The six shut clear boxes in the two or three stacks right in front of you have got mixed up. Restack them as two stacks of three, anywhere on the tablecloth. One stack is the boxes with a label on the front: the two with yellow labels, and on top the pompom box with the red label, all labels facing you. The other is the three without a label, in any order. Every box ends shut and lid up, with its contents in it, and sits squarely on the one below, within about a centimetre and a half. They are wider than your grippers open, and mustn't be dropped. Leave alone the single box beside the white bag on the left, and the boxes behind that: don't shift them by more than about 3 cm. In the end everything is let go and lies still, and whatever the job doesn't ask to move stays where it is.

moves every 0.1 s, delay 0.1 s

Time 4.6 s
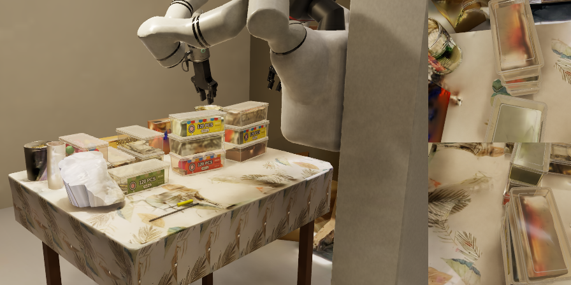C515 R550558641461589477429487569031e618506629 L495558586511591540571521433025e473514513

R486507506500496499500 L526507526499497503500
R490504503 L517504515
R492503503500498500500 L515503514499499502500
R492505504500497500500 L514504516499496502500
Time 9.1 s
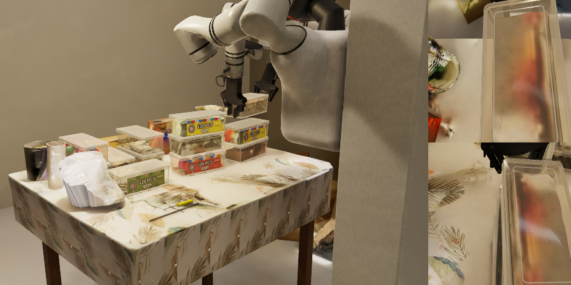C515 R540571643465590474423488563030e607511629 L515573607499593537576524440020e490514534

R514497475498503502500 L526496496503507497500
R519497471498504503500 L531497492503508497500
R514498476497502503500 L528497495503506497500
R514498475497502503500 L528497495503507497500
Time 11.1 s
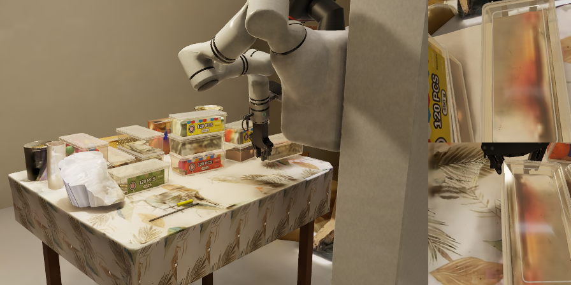C515 R569603620459590483440488579030e643536601 L536606592508593536560524424020e492530525

R493505492 L513502505502502497500e498495503
R493503493 L513500505503502497500e496492504
R492503494 L511500506503502497500
R492504493 L511501506502501497500
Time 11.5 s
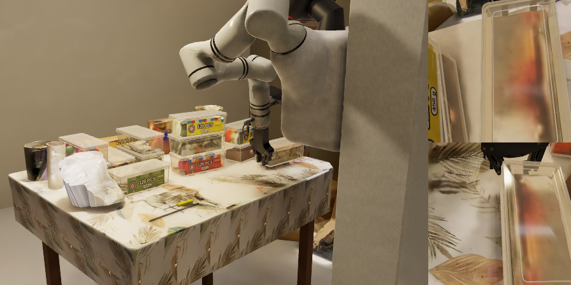C515 R569606620459590482440488579030e642537600 L536608592508593536559524423020e492529526

R491504493 L511501506502501497500
R492505493 L513502505502502497500
R492503493 L512500505503501497500e498496503
R492499492 L512497504503501496500e498495503
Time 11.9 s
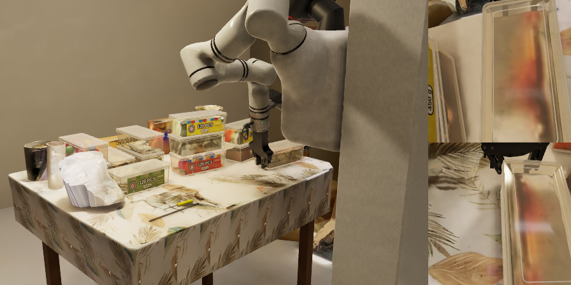C515 R569608620459590483440488579030e642538599 L536611592508593536560525424020e492529526

R493498492 L512495505502502497500
R493498492 L512495505502502497500
R492498492 L512495505502502497500
R492498492 L512495504502501497500
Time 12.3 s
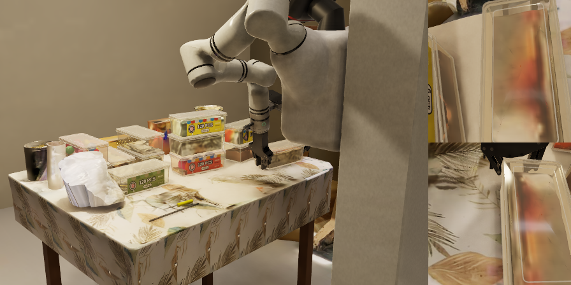C515 R569608620459589483440488579030e642538599 L536611592508593536559525423020e491528526

R493498492 L512495505502501497500
R493498493 L512495505502502497500
R492498493 L512495504502502497500
R496499495499499501500 L509495502501501497500
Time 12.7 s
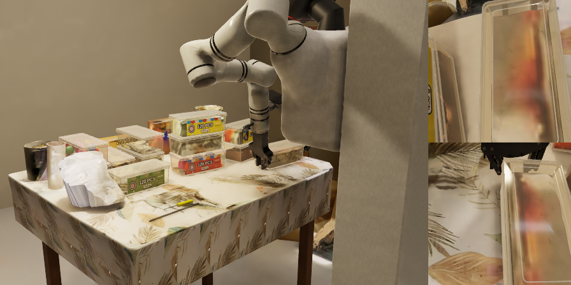C515 R569609620459589483440488579030e642538599 L536611592508593536559525423020e491528526

R499499498 L505496499501501498500
R503500501500499500500 L501496497501501499500
R506501505501500499500 L496498496500500500500
R507492506 L493489495
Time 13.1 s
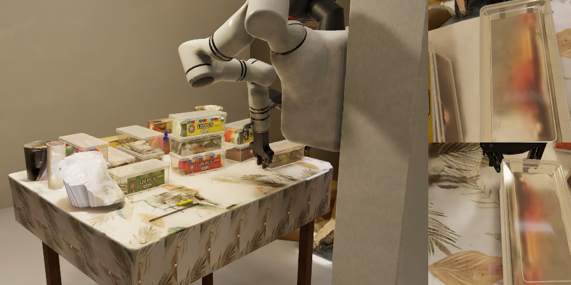C515 R570609620459590482439488579030e642537600 L536610591510592537559524423020e489526526

R507483506 L493479494e489485502
R503468504 L493465498e488478505
R501458502 L492456499
R492451499 L486451499
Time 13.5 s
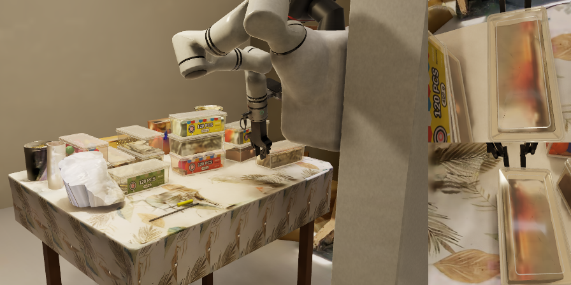C515 R571597622459590483440488579030e643533604 L534597589510593536559524423020e484519525

R486449497500500499500 L480449497500501500500
R478449495 L472449497500501499500
R475451495500499499500 L469451496500501498500
R469456493 L463456495499500498500e480480479
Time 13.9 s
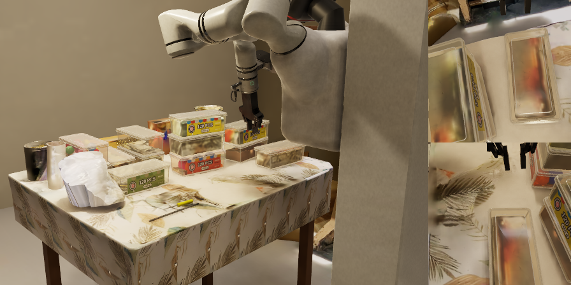C515 R563576619460590481442491581030e638525614 L525576588513592536558522421020e477509522

R464460492500500499500 L460460494499500498500e482484476
R465475491 L460477492499500497500
R467488492500499500500 L462490492
R467493491499500499500 L462495492499500497500
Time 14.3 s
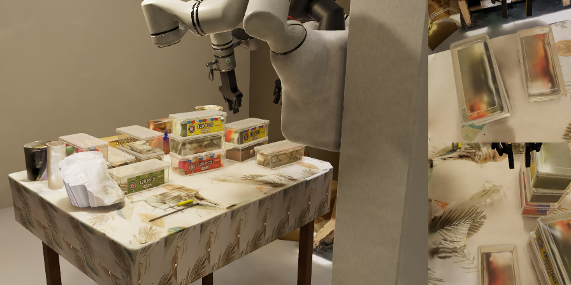C515 R551566616461590481442492581030e626519623 L512565586516592535556521420020e471503515

R477495493 L476496495
R477497493499500500500 L475498495499499498506
R472499492 L471498494500501497506
R465497490499501500500 L462498493500499497505
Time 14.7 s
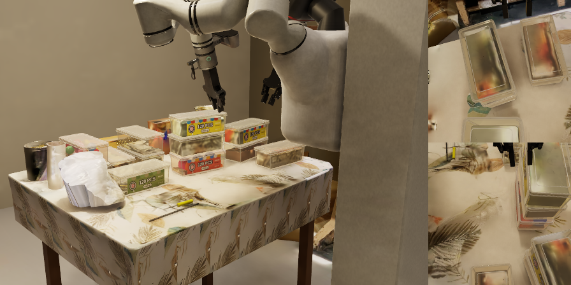C515 R539564613463591480443494582030e614517626 L498564584520592535555519419025e468502507

R477498493 L476499494
R476498492499500500500 L477499495499500498500
R471499491 L471498494499502497500
R465498489498500500500 L463499493499500497500
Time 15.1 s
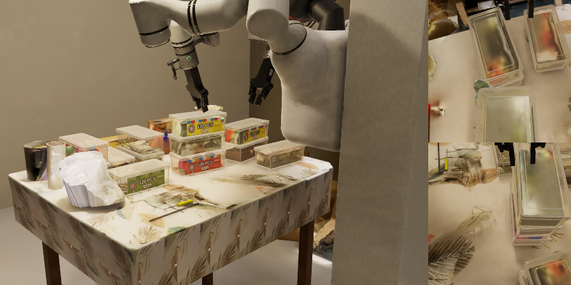C515 R530564611463591480445496583030e605516627 L489563582523591534554517417026e467502504

R477499493 L478499495
R479499493499501500500 L481499495499499498505
R478500493 L478498495500501498505
R477499492 L477498496500500498500
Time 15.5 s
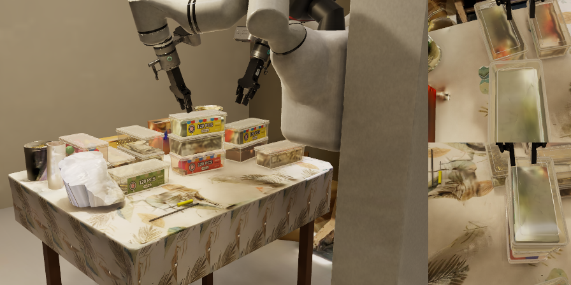C515 R518564608464591479446498584030e594515626 L476563579526591533554514417030e466501503

R482499493499500500500 L484498497
R485499494 L487499498500500499500
R491500496 L492499499
R493500497499501500500 L494498499500501499500
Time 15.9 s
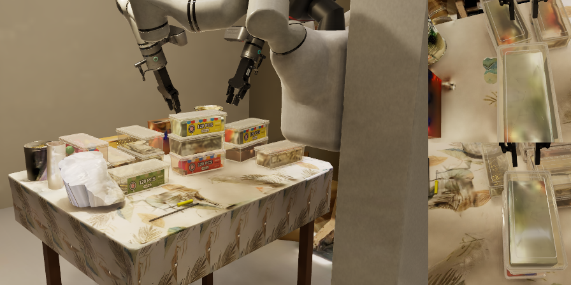C515 R513563606464591478446498584030e589514624 L470563578528590533554513417030e466500504

R493500498 L494498499
R492500497 L494499499
R492500497 L496499500
R492500497 L496499499500500498500
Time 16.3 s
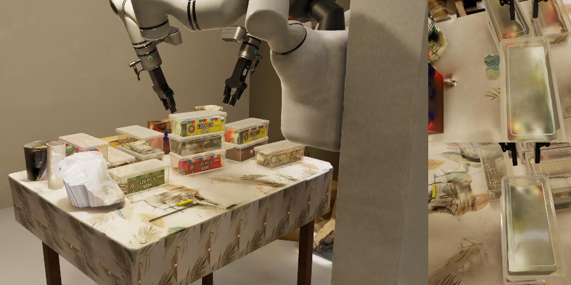C515 R511563605464591478447499585030e587513624 L467563578528590532553513416030e467499505

R493500497 L495500499
R495501498 L497500500
R497501499
hold
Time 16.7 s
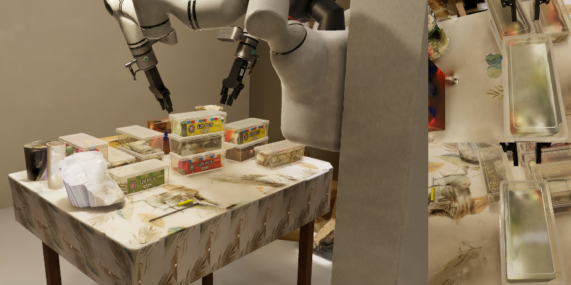C515 R508563605464591478447499585030e585513623 L465563578529590533554513417030e467498506

hold
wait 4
R500509500 L500510500
R501519500 L501521500
R501529498 L502532499
